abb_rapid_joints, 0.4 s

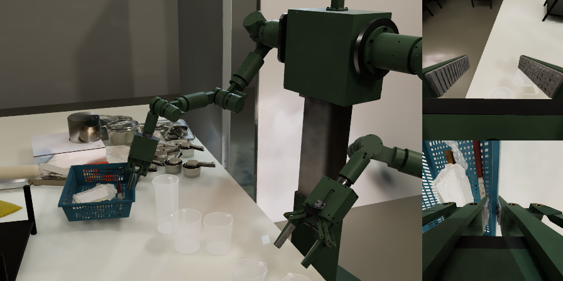R joints 138 -97 73 44 -4 -77 -50, 655 -412 100, 30 -12 -95, -88 36 -32, 11. L joints -82 -66 122 -126 16 70 -43, 584 421 239, 74 2 -68, 1 -100 -1, 85. Torso joints 368. Base. Camera 1215 1090 862, -49 -80 -34, -85 52 0
T_ROB_R: MoveAbsJ [138.0,-97.1,73.3,43.8,-4.3,-77.4,-50.0], vmax, fine, tool0;
T_ROB_R: g_MoveTo 10.9;
T_ROB_L: MoveAbsJ [-81.8,-66.4,122.5,-125.9,16.3,69.6,-42.9], vmax, fine, tool0;
T_ROB_L: g_MoveTo 85.2;
Set_torso [368.1];
Set_base [0.0,0.0,0.0];

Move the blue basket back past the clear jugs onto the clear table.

T_ROB_R: MoveAbsJ [137.9,-97.2,73.1,41.4,-4.4,-74.9,-49.6], vmax, fine, tool0;
T_ROB_R: g_MoveTo 0.0;
Set_base [0.1,0.0,0.0];
